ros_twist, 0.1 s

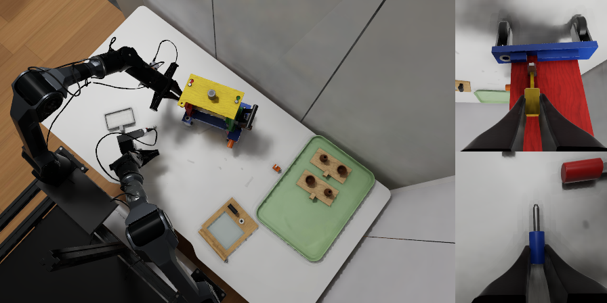R 187 155 17, 17 28 -95, 85 -53 -1, 14. L 420 141 137, 22 -67 -71, 96 29 2, 14. Camera 204 -239 1191, 16 14 -98, 64 -77 0

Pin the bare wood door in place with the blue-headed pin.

right_twist: {linear: {x: 0.000, y: 0.000, z: 0.000}, angular: {x: 0.00, y: 0.00, z: 0.00}}
right_gripper: {position: 0.000}
left_twist: {linear: {x: 0.000, y: -0.003, z: -0.023}, angular: {x: 0.00, y: 0.00, z: 0.00}}
left_gripper: {position: 0.000}
